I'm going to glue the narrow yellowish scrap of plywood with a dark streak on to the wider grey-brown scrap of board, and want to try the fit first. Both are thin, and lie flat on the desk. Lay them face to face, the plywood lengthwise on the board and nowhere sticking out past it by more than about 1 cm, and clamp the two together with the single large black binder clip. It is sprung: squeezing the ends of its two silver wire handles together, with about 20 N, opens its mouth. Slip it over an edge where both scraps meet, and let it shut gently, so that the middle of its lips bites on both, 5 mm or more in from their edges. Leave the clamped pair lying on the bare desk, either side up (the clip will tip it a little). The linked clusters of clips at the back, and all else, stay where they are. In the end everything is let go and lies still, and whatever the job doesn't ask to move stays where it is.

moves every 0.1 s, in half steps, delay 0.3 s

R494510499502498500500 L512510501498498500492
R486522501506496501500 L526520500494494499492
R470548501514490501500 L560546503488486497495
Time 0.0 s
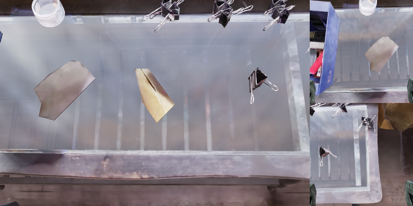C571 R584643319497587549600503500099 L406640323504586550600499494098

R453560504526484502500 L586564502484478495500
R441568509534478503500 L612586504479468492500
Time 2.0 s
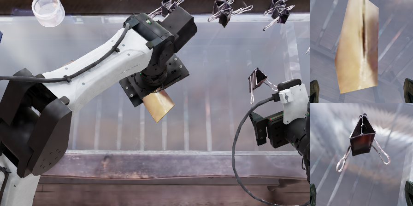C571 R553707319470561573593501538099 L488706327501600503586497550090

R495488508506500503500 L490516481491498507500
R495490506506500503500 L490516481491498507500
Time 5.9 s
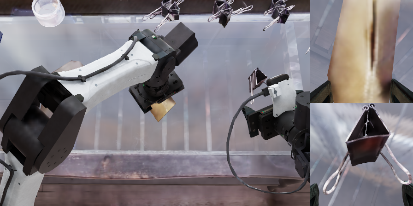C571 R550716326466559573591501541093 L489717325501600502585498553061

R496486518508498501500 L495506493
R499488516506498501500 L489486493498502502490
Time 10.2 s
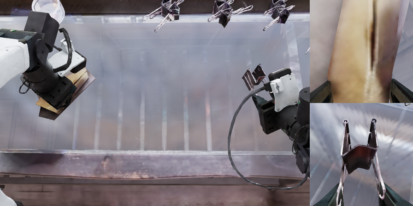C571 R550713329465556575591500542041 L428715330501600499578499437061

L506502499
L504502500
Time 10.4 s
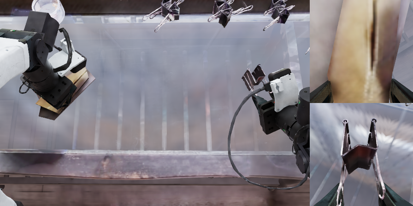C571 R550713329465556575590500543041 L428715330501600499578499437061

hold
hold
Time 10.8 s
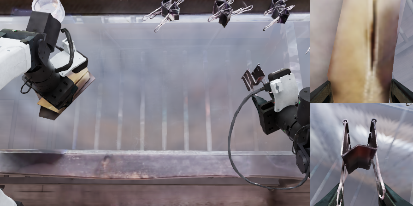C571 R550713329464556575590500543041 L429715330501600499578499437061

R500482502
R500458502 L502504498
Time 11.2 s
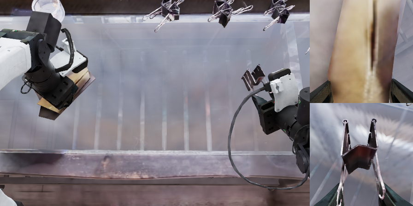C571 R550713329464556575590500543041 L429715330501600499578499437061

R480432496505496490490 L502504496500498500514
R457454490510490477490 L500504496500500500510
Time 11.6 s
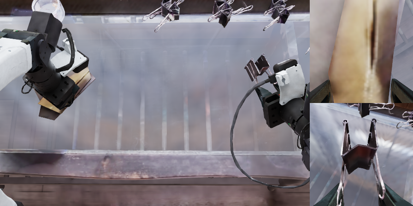C571 R549701331464551578590498543041 L429715330501600500578499438068

R419466503543484450490 L500490496
R419454513555484447490 L502474502
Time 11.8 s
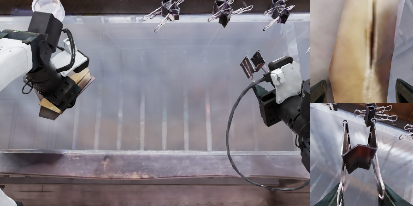C571 R544696330462550578588493548040 L429715330501600500578499438073

R416444522561484447490 L503458506
R415434526567484450490 L514452525500504500524
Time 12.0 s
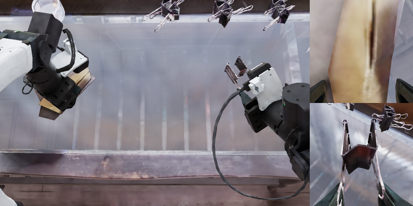C571 R536696327460551576581481555040 L429715330501600500578499438073

R409426526571484452490 L524452544500506498524
R406432520570484454490 L535470559498508500514
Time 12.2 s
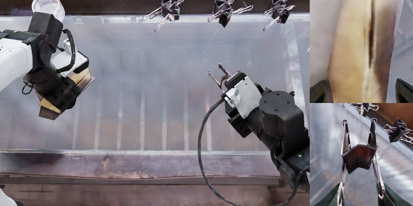C571 R530696326460550577574469559040 L429715329501600499578499438073

R404440513570482456490 L538496564494510499500
R403448509568482456490 L534520549488508501500
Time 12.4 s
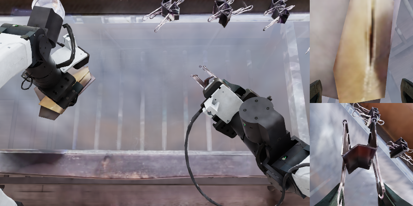C571 R523695326459546579563452560040 L430712331501600499578499437084

R403452505568480458490 L527528537488508501500
R398452501568478458490 L514522517490506501500
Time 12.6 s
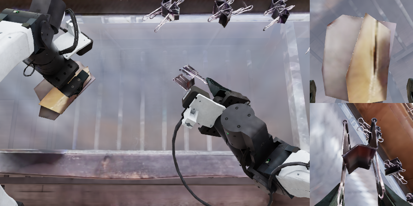C571 R514693326458540582550435557040 L433707338502600504577501436097

R396452497568478460490 L507518507492504499500
R402454493566480464490 L504512496494502499500
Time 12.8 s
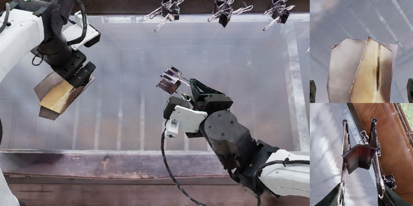C571 R506692326456534583536422551039 L436708344502600503575501434097

R408456492561480465490 L502508498
R434460494549486474490 L502508498
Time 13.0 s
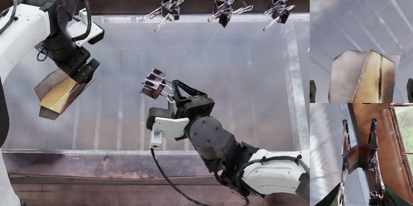C571 R498692326453529583521412542039 L438710346501600501575500434097

R452464496538490481490 L502508498
R474470498525496492490 L502508498
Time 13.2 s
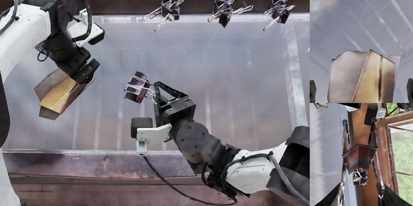C571 R489691325448523583507405530039 L438710346501600501575500433097

R486482497516500497490 L502508498
R492488495510500501490 L502506498
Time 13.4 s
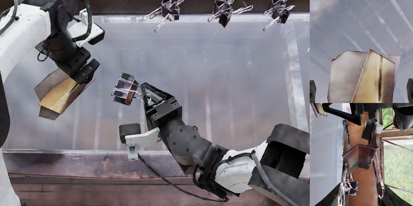C571 R483690325445518582496402519039 L438710346501600501575500433097

R494490495506502505490 L502504498
R494490495503502506490
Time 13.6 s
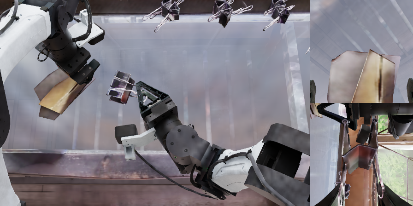C571 R480687325444514582491401511039 L438711346501600500575499433097

R494492495503502506490
R496492498503502506490
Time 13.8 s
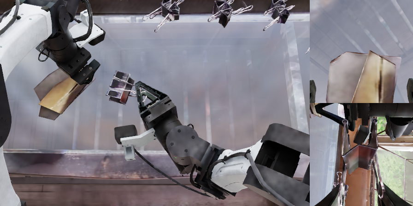C571 R480687325444514582490401509039 L438712346501600499575499433097

R500494500
R502496502
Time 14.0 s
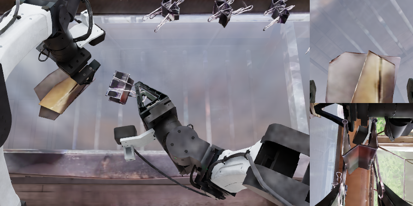C571 R480687324444513582490401509039 L438712346501600499574498433097

hold
hold
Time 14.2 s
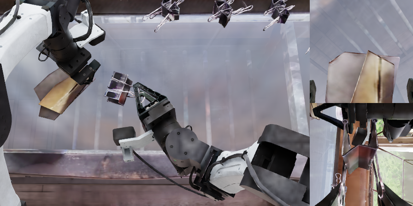C571 R479686324444512582491401508039 L438711346502600499574498433097

hold
hold
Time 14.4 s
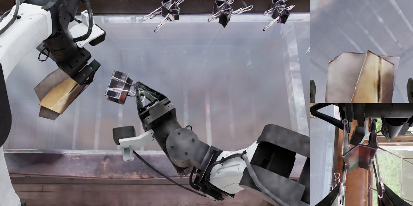C571 R479686324444510582492401507039 L438711346502600499574498433097

L502506500
L504512502500502502500
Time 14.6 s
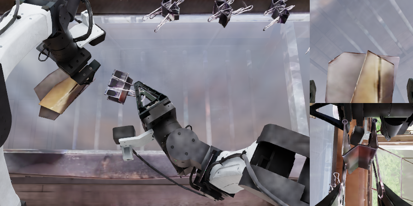C571 R479686325444510582493401507039 L438711346502600499574498433097

L504518502
L504520502
L503518506
L501516506
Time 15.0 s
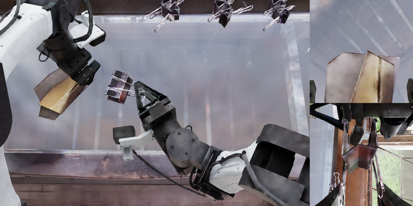C571 R479686325444510582493401507039 L438712345501600498574497433097

L500514502
L500510500
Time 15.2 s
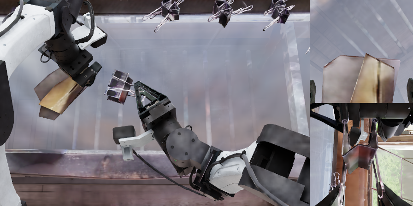C571 R479686325444510582493401507039 L439714345501600497574497432097

L498510498
L498510496
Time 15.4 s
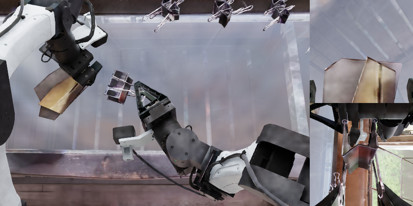C571 R479686325444510582493401507039 L439714346501600498574497432097

L498510496
L498506496
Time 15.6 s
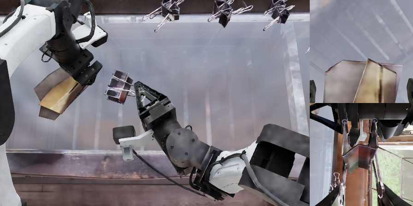C571 R479686325444510582493401507039 L439714346501600498574498432097

hold
hold
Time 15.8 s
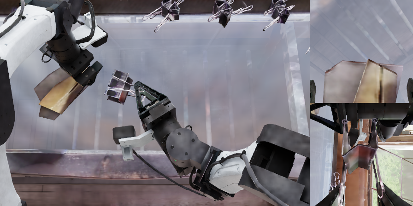C571 R479686325444510582493401507038 L439715346501600498574498432097

hold
hold
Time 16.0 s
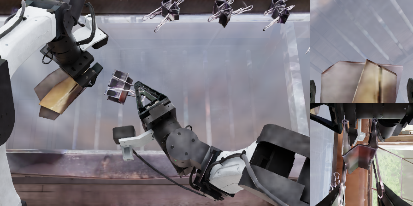C571 R479686325444510582493401507038 L439715346501600498574498432097

hold
hold
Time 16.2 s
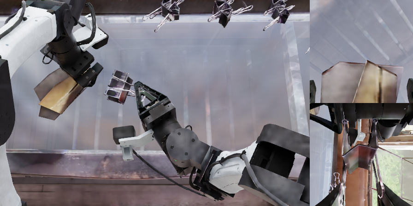C571 R479686325444510582493401507038 L439716346501600498573498432097

hold
L500500500
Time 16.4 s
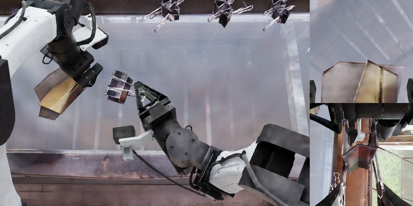C571 R479686325444510582493401507038 L439716346501600498573498432097

L500502500
L500506500
L500510500
L500516502
L500520502
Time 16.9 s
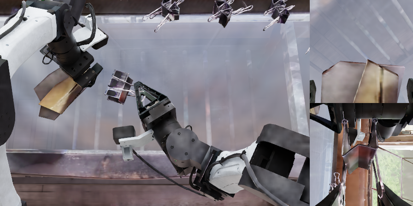C571 R479686325444510582493401507038 L439716346501600498573498432097

L502522504
L500524502
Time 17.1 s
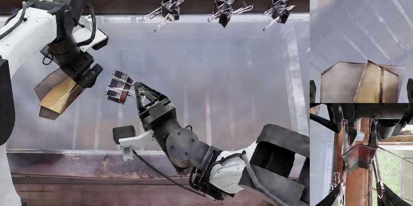C571 R479686325444510582493401507038 L439716346501600498573498432097

L500522502500500500475
L500522502500500500475
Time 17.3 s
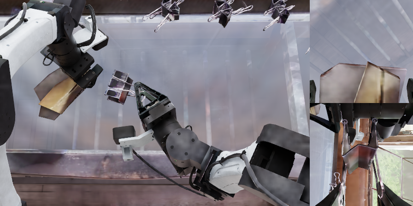C571 R480686325444510582493401507038 L439717346501600499573499432097

L500522500498498500486
L498522500498498500488
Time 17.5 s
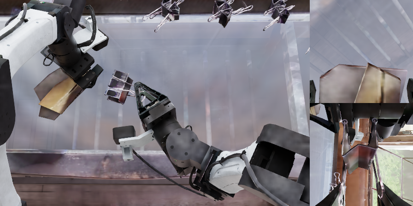C571 R479686325444510582493401507038 L439717346501600499573499432097

L498520500498498500488
L498520500498498500488
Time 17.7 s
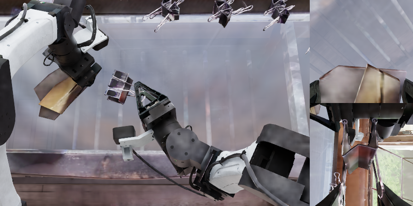C571 R479686324444510582493401507038 L439717346501600499573498432085

L498512500
L498504500
R492498501502502500490 L498486500
R484498503504504500490 L498468502498496500490
R471498507506508503490 L500446504498488500490
R467496513510512505504 L501426508500480500490
R462492519510514505500 L501406512500468500490
R462488521512512505490 L501394510500458500490
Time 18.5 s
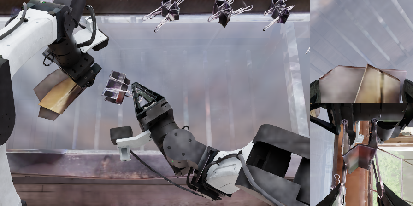C571 R478686324444510582493401507038 L439717346501600498573498432085

R468484519510510505490 L499384508500450500490
R474486520508508503504 L498382502498444500490
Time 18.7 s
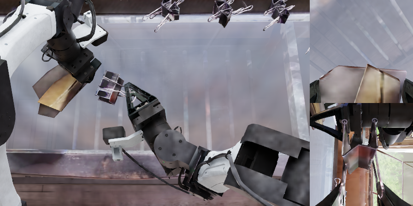C571 R473687325445509583493400506038 L439713347501600498576498435085

R485490515506506501500 L496396496496448500490
R489492511504506498490 L495410491496452500490
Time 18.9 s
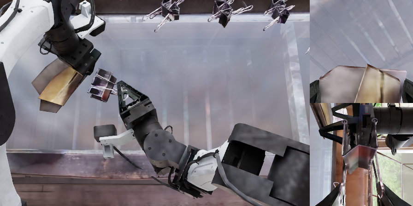C571 R469687326447507584495400505038 L440706349501600499581498442085

R497496508 L495436486494462499490
R500500504502504496504 L493454483492470499490
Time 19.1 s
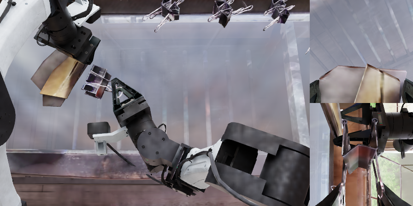C571 R467686328448505585496400503038 L440698351502600501587499452085

R504502502 L495470486494480499490
R504504502500502496490 L495480489496486500490
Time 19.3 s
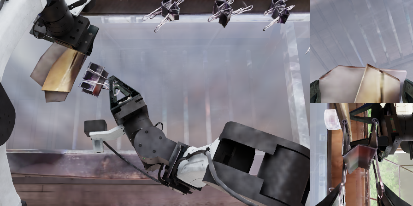C571 R466686328448504585497400503038 L440693352502600502591499459085

R504502502 L497488494496490500490
R504502502500502496504 L496488496498492500490
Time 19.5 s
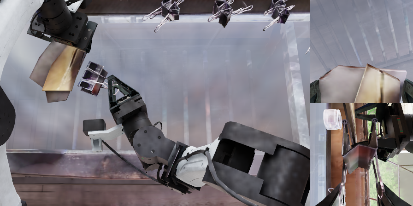C571 R466685329449504586497400503038 L440689351502600501594499466085

L498488498498494500490
R502500502502502498490 L498488500
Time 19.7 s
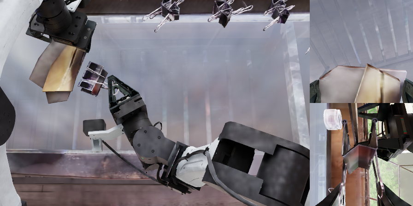C571 R466685329449504586497400503038 L440689350501600500595499468085

L498490502
R502498502502502500504
